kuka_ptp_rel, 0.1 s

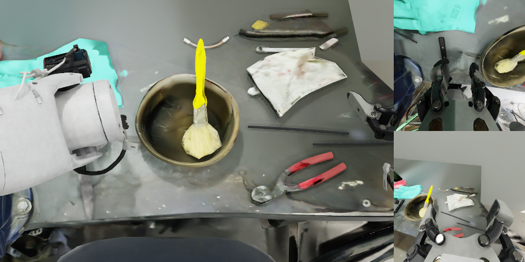R joints -81 -43 121 -130 -27 1 63, 459 -352 259, 94 24 -25, 25 -97 1, 120. L joints 122 83 -125 -102 -108 37 -11, 448 82 89, 30 -1 -95, 24 -97 8, 45. Camera 147 -7 875, 36 -9 -93, -4 -100 8

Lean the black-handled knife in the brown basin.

L: PTP_REL {A1 0.54, A2 -0.17, A3 0.46, A4 0.62, A5 0.91, A6 -0.04, A7 -1.80}
L: GRIP(45.6)
